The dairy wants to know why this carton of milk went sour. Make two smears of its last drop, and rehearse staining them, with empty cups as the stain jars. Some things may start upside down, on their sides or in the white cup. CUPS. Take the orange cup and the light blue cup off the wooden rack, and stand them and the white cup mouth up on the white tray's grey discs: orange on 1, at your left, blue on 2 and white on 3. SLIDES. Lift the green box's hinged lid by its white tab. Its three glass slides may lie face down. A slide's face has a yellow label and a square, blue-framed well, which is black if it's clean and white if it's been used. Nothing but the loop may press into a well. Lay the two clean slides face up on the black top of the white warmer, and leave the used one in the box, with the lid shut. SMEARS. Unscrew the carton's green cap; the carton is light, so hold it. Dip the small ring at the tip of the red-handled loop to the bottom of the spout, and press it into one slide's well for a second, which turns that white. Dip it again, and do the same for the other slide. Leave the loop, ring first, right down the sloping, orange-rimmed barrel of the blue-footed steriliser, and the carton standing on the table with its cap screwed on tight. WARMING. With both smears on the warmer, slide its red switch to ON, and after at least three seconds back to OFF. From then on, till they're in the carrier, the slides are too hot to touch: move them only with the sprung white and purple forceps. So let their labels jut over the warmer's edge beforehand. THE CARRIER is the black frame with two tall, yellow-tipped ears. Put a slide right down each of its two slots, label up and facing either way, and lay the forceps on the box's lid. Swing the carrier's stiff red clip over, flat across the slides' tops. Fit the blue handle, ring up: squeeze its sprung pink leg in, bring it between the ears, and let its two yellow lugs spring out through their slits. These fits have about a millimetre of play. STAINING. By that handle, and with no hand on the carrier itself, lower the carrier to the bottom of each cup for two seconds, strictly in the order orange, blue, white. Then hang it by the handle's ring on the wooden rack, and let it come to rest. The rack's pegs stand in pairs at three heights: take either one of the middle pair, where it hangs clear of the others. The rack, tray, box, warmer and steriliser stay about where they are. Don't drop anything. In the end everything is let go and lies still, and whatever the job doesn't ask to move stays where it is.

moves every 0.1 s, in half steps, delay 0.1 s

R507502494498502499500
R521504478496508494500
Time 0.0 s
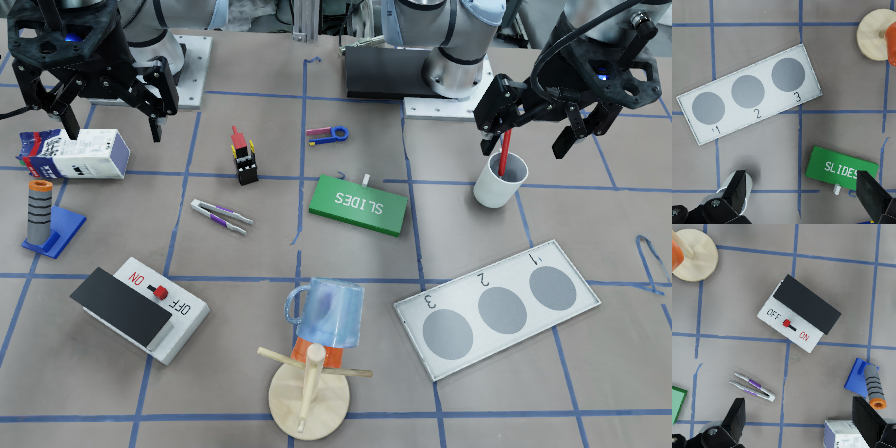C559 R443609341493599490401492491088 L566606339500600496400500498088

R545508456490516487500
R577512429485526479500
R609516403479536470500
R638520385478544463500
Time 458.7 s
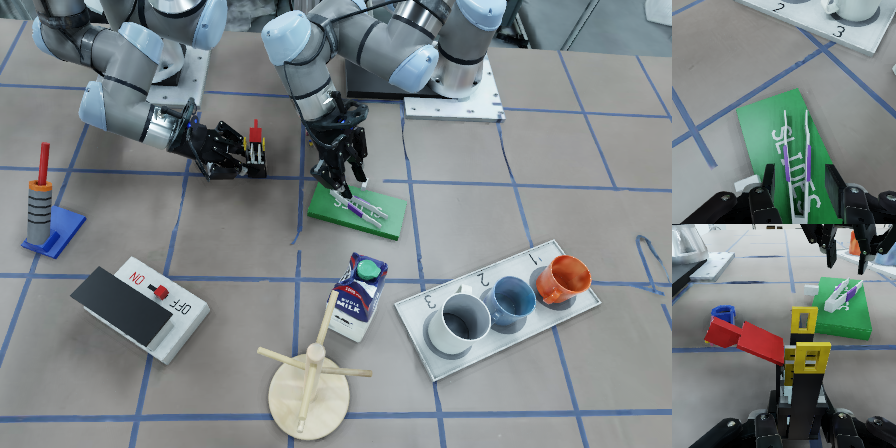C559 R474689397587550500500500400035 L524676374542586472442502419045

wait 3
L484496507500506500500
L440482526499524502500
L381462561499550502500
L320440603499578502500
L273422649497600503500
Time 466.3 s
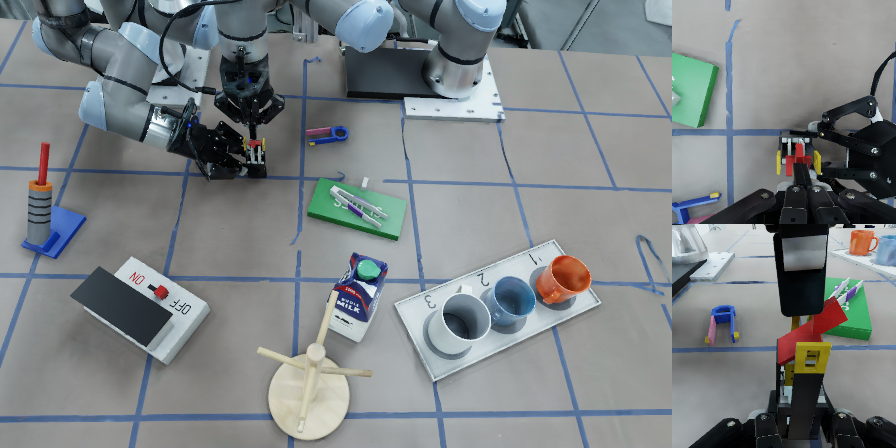C559 R474689397587550500500500400035 L474667397500600493400500498000

L502512490509500499500
L502512490509500499500
L502512490509500499500
L501512492508500501500
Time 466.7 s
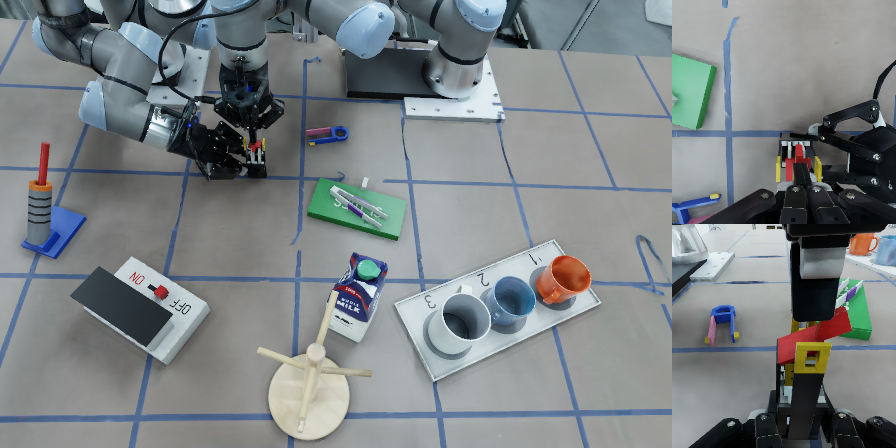C559 R474689397587550500500500400035 L474668395500600497400500498000

L501512492508500501500
L501512492506500500500
L500510494506500500500
L500510494506500500500
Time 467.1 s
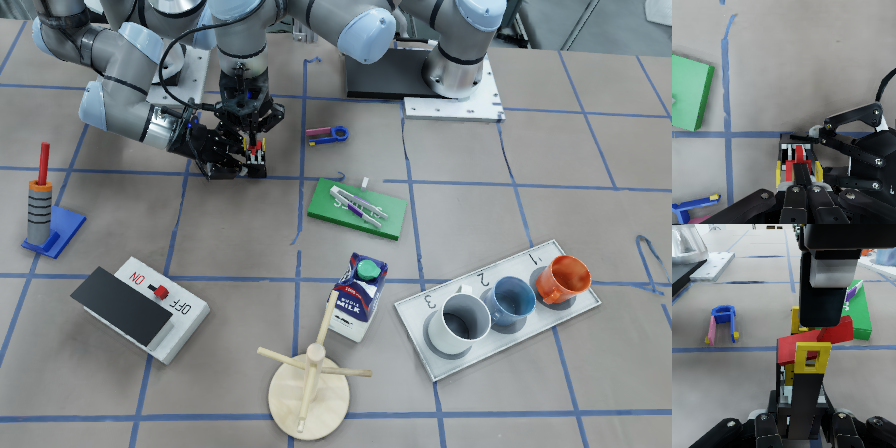C559 R474689397587550500500500400035 L474669394500600501400500498000

L500510494506500500500
L500510494506500500500
L502512494
L501512496504500500500
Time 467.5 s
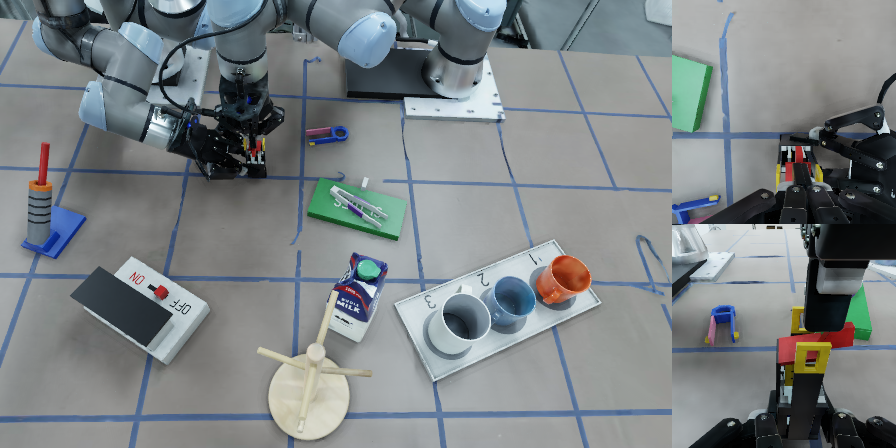C559 R474689397587550500500500400035 L474670394500600503400500498000

L501512496504500500500
L501512496506500500500
L500512496
L500510496
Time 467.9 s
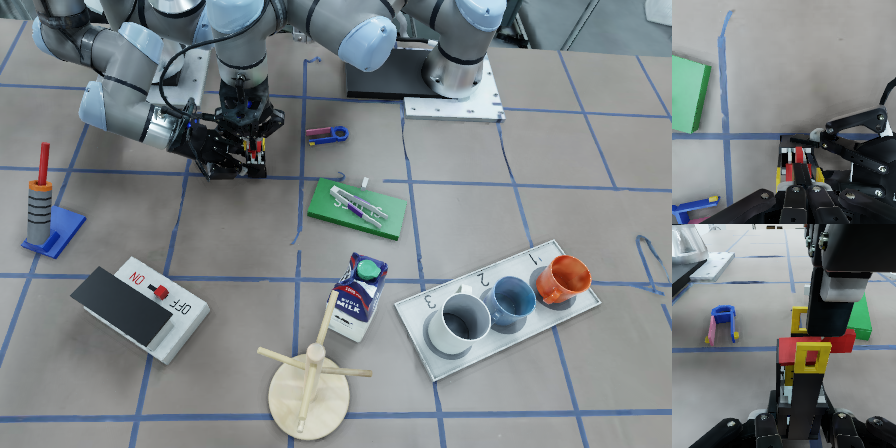C559 R474689397587550500500500400035 L474671393500600505400500498000

L501508496
L501506498
L503506499
L503506499
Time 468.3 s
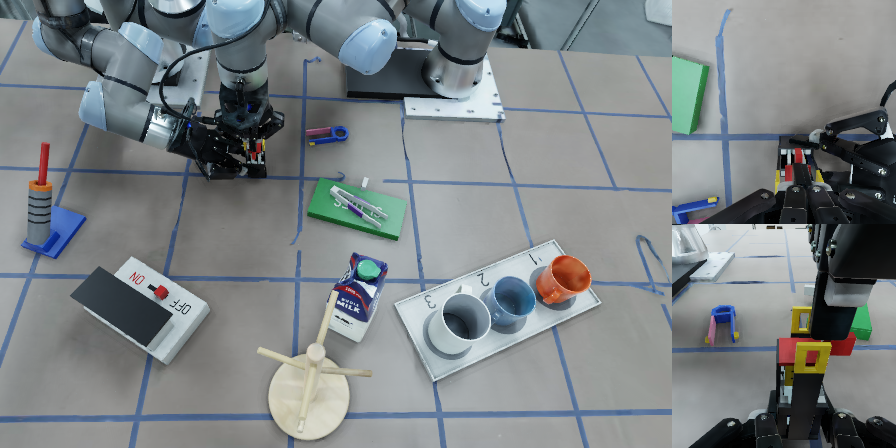C559 R474689397587550500500500400035 L474671393499600506400499498000

L503506499
L502506501
L502506501
L502504501
L502504501
L502504501
L502504501
L502504501
L502506501
L502494501
L502482501
L502470501
L501468498
L501462498
L501458498
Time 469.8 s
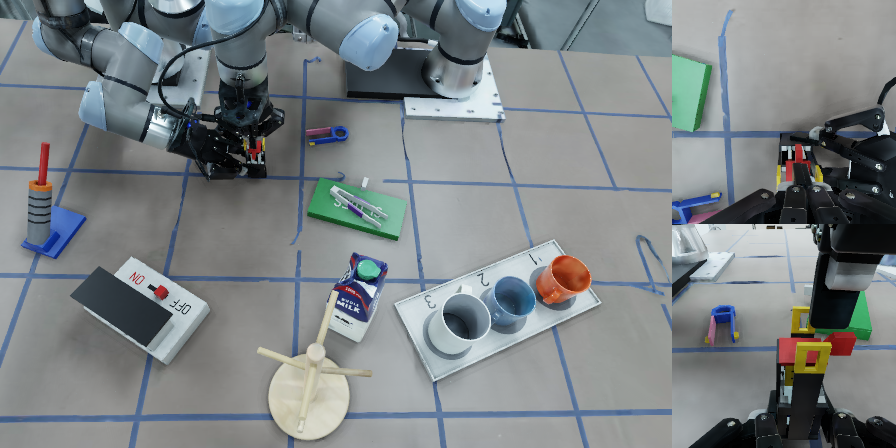C559 R474689397587550500500500400035 L474668393500600506400500498000

L501460498
L501468498
L501478498
L501488498
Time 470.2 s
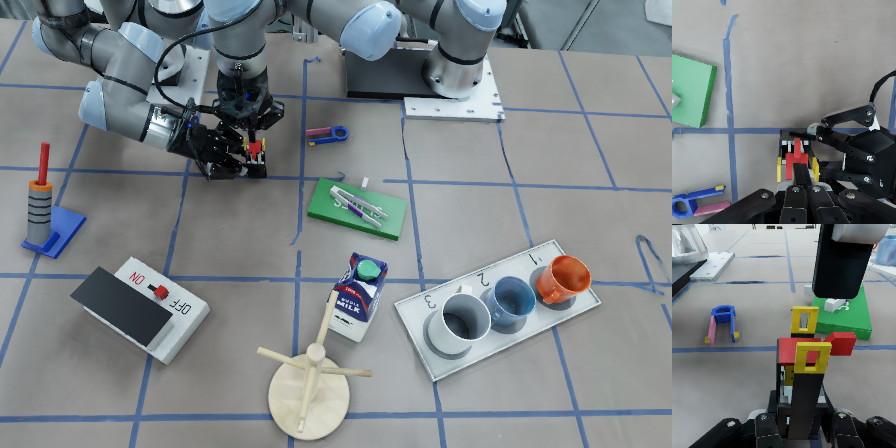C559 R474689397587550500500500400035 L474664393500600506400500498000

L501492498
hold
hold
hold
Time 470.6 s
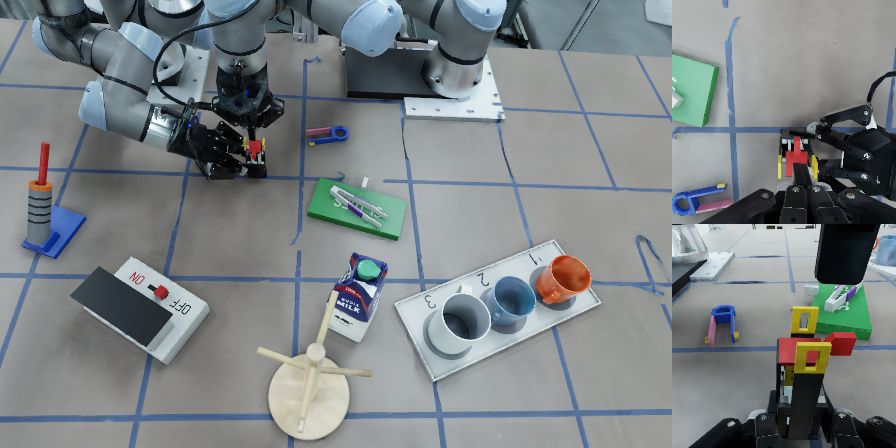C559 R474689397587550500500500400035 L474663393499600506400500498000

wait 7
L507502505500506500500
L522502511500520504500
L538502517496538509500
L555498524495554513500
L560498528492560514500
